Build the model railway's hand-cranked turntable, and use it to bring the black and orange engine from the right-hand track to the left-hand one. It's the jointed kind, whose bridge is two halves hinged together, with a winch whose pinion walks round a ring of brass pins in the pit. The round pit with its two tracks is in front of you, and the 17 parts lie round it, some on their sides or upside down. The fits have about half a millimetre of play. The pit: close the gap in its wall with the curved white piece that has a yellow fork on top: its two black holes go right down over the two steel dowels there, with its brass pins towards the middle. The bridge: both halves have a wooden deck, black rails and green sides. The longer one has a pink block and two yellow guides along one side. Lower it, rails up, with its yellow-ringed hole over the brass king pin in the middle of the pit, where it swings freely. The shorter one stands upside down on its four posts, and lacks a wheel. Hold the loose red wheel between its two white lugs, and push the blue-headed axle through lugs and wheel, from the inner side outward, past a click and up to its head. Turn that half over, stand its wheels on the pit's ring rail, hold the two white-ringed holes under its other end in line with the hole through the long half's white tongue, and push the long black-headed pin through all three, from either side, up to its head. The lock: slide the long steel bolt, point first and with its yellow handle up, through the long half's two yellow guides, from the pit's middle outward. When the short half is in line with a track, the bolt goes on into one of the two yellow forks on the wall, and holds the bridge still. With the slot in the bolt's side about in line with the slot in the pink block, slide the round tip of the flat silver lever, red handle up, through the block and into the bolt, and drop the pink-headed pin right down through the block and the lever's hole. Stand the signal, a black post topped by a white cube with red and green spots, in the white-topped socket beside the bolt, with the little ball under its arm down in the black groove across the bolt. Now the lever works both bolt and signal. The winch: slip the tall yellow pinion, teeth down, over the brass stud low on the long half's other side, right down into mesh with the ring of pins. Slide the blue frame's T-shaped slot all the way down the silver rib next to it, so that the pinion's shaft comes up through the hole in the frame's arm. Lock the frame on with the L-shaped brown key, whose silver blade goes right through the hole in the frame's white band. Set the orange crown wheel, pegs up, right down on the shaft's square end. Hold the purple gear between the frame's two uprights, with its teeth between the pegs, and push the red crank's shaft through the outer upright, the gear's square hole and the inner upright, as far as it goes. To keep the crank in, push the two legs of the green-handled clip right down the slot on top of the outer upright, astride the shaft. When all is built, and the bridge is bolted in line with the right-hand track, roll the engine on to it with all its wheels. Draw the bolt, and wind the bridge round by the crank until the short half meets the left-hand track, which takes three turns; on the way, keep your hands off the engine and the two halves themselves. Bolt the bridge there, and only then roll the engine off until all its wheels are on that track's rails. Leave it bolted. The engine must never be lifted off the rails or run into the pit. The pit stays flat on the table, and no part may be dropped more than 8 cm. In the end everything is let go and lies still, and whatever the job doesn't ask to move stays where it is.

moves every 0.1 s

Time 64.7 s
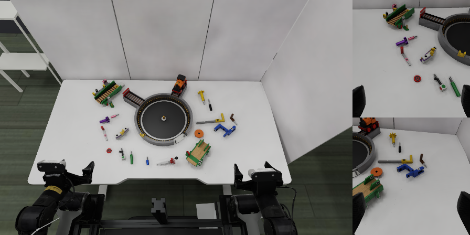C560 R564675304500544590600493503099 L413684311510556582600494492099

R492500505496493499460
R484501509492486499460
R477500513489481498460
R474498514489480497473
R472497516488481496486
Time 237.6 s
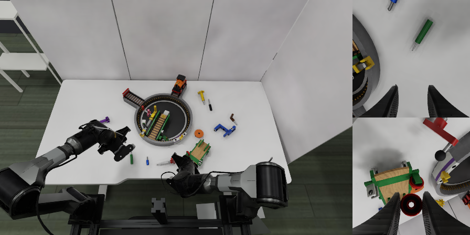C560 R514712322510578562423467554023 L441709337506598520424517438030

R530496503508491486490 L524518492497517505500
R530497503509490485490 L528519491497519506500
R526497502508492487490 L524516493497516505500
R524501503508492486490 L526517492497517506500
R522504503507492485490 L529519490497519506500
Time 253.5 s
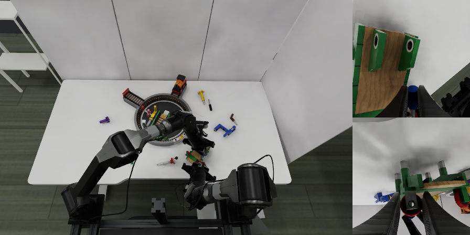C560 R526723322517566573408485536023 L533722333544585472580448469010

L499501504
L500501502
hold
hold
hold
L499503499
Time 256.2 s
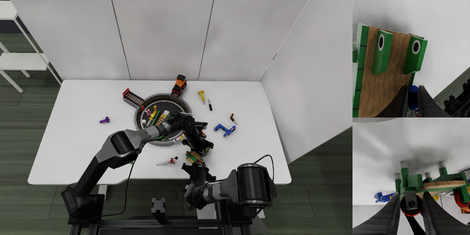C560 R526723322517566573408485536023 L533724333545585473579448469010

L498501498
L498502498
L499502498
L499502498
L499502498
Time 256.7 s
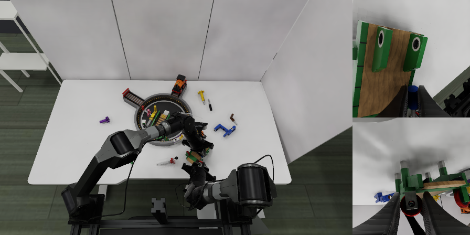C560 R526723322517566573408485536023 L533724332545585472579448469010

L499502499
L500501499
L500500498
L499500497
L499500496
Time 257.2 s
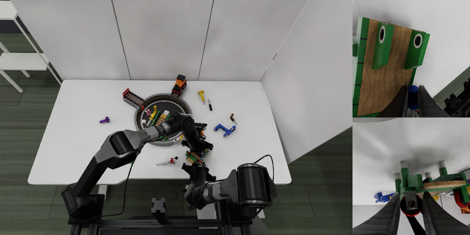C560 R526723322517566573408485536023 L532724331545585472580448469010

L498500495
L499500496
L499500497
L499500497
L499500497
L499500497
L499500497
L499500497
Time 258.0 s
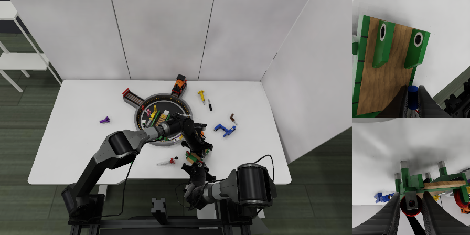C560 R526723322517566573408485536023 L532724331545585473580448469010

L499500497
L500500497
L500500498
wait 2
L500500498
L499500497
L499500498
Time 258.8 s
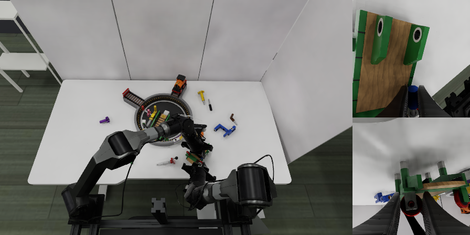C560 R526723322517566573408485536023 L532724330545585473580448469010

hold
hold
L500500502
L500500502
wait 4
L500500500
hold
L500500499
hold
hold
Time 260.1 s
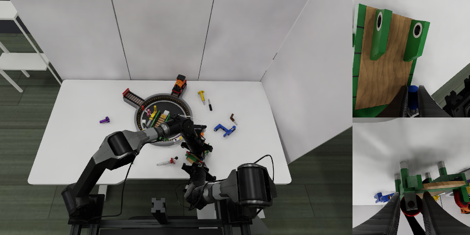C560 R526723322517566573408485536023 L532724329545585472580448469010

hold
L500500498
L499500497
L499500498
hold
